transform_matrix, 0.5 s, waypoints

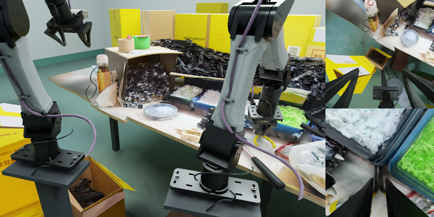R 341 -371 29, 26 3 -97, 11 -99 0, 24. L 269 276 320, 46 1 -89, 1 -100 0, 90. Camera -440 -222 426, 89 24 -40, 26 -97 0
right matrix: 0.959 0.112 0.259 0.341 0.108 -0.994 0.031 -0.371 0.261 -0.002 -0.965 0.029; gripper: 0.024
left matrix: 0.886 0.010 0.464 0.269 0.007 -1.000 0.008 0.276 0.464 -0.004 -0.886 0.320; gripper: 0.090

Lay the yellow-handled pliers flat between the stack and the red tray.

right matrix: 0.964 0.114 0.239 0.337 0.108 -0.993 0.038 -0.367 0.242 -0.011 -0.970 0.014; gripper: 0.000
